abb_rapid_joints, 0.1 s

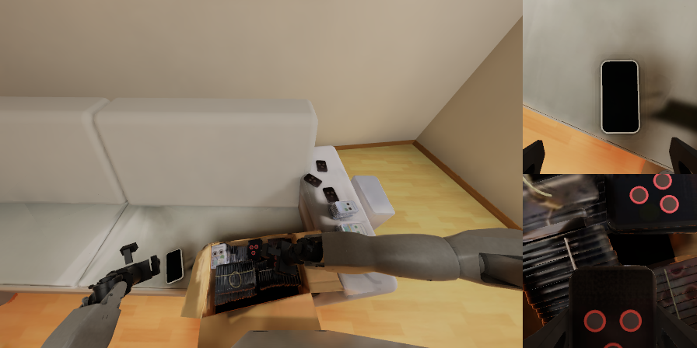R joints -53 -46 102 117 -47 -46 -2, 331 -3 243, 9 41 -91, 99 -16 2, 59. L joints -44 34 21 -115 63 45 -27, 314 516 234, 47 18 -87, 36 -93 0, 89. Torso joints -244. Base. Camera 158 59 971, 66 0 -75, 0 -100 0
T_ROB_R: MoveAbsJ [-53.3,-46.3,102.0,117.3,-47.4,-45.9,-1.7], vmax, fine, tool0;
T_ROB_R: g_MoveTo 59.3;
T_ROB_L: MoveAbsJ [-43.5,33.7,20.8,-115.2,62.7,44.6,-27.0], vmax, fine, tool0;
T_ROB_L: g_MoveTo 88.9;
Set_torso [-244.2];
Set_base [0.0,0.0,0.0];

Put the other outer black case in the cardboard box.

T_ROB_R: MoveAbsJ [-50.0,-46.2,101.1,115.7,-45.1,-45.9,-0.5], vmax, fine, tool0;
T_ROB_R: g_MoveTo 26.8;
